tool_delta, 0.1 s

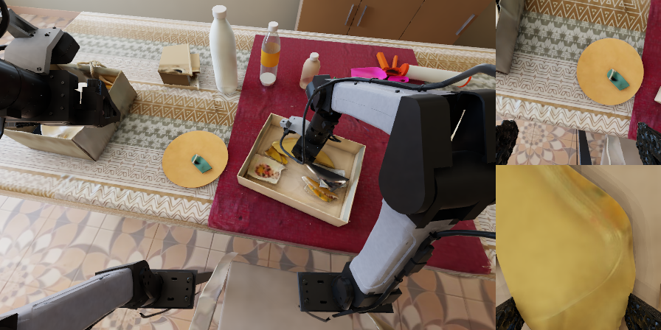R 184 540 325, -2 100 2, 58 0 81, 79. L -274 260 232, 2 89 45, 100 -1 -2, 94. Camera 556, 0 89 46, 100 0 0

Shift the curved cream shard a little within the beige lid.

R497489451501497500493 L500500500
